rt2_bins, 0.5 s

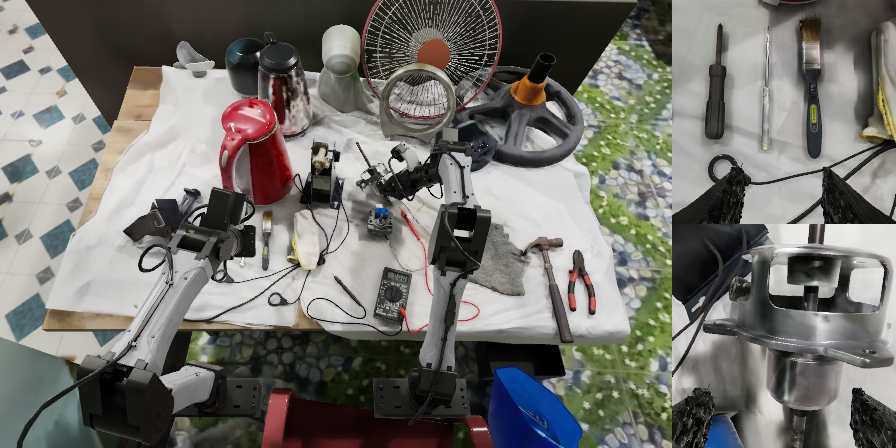R 529 -185 59, 20 68 -71, 69 -61 -39, 69. L 308 180 161, 49 1 -87, 0 -100 -1, 40. Camera -101 -21 968, 49 -2 -87, 0 -100 2

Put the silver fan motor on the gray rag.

0 130 136 118 128 130 128 72 128 128 128 128 128 128 144
